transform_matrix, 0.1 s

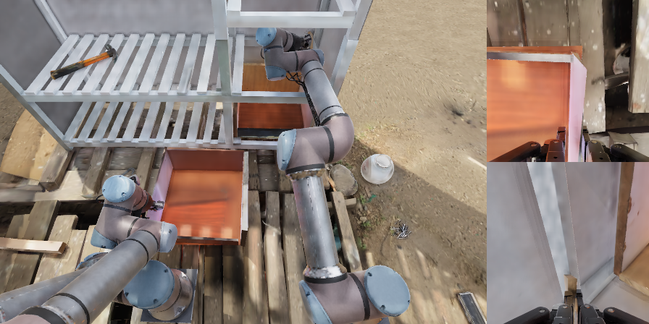R 967 -205 431, 56 -65 -51, 14 69 -71, 6. L 290 426 186, 25 7 -97, 0 100 7, 20. Camera -109 36 1076, 57 4 -82, 3 -100 -3
right matrix: -0.817 0.142 0.558 0.967 -0.326 0.685 -0.651 -0.205 -0.475 -0.714 -0.514 0.431; gripper: 0.006
left matrix: -0.968 0.000 0.253 0.290 0.018 0.997 0.069 0.426 -0.252 0.071 -0.965 0.186; gripper: 0.020

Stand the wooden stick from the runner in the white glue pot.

right matrix: -0.817 0.142 0.558 0.969 -0.326 0.685 -0.651 -0.208 -0.475 -0.714 -0.514 0.429; gripper: 0.019
left matrix: -0.968 0.000 0.252 0.290 0.019 0.997 0.070 0.426 -0.252 0.072 -0.965 0.186; gripper: 0.000
